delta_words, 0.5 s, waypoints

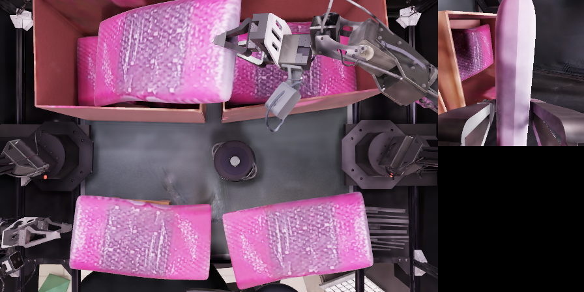R 11 511 185, -87 48 13, -48 -88 3, 32. L -416 803 -212, 100 4 -7, 4 -100 -2, 53. Camera 921, 0 100 2, 100 0 0

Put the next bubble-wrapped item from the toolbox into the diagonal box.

R left 67 down 53 away 31 tipnear 2 ccw 4 tipright 3 close 32 L right 4 up 2 tipnear 1 cw 1 tipright 2 open 1
